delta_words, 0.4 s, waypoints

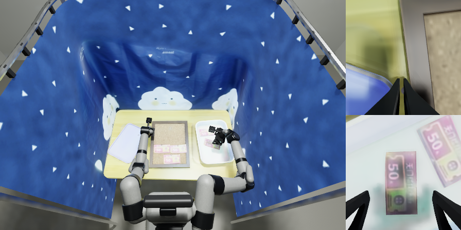R 300 1251 622, -40 91 13, 33 1 94, 76. L -204 1325 723, 4 89 45, 99 1 -11, 5. Camera 1343, -1 83 56, 100 1 0

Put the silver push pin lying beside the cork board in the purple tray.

R right 0 tipaway 0 open 1 L right 2 down 5 tipaway 0 close 1
